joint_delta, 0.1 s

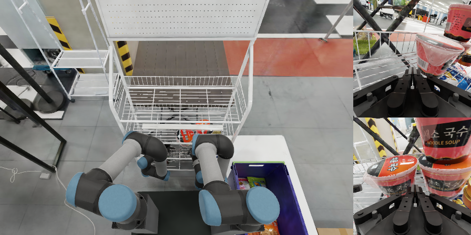R joints -178 33 74 -267 -83 6, 504 -73 460, 93 14 -33, 10 -99 -14, 1. L joints -197 36 59 -256 -114 -5, 543 115 439, 71 -65 -29, -61 -76 22, 1. Camera -112 37 1817, 54 2 -84, 1 -100 -1

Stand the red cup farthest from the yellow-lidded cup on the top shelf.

R475509473515539532499 L486484499534514500499
